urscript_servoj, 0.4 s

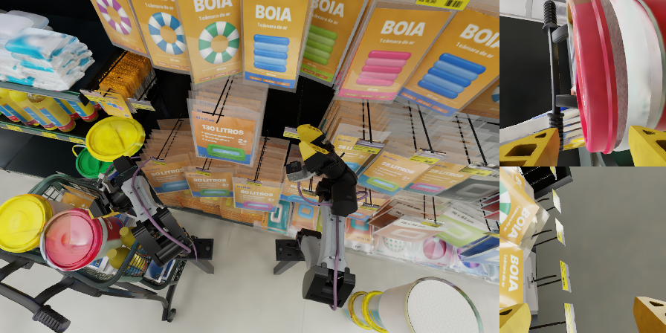R joints -12 49 45 81 -52 -79, 160 -132 1386, 30 74 61, -93 8 37, 65. L joints 39 70 49 -55 -67 3, 70 484 1054, -51 78 -37, 38 -18 -91, 45. Camera -172 2 1838, 49 -2 -87, 1 -100 2
servoj([-0.2096, 0.8589, 0.7937, 1.4082, -0.8997, -1.3826]) # right
rq_move(80) # right
servoj([0.6836, 1.2217, 0.8606, -0.9514, -1.1770, 0.0590]) # left
rq_move(132) # left

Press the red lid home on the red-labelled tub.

rq_move(77) # right
servoj([0.6858, 1.2196, 0.8747, -0.9657, -1.1892, 0.0619]) # left
rq_move(127) # left
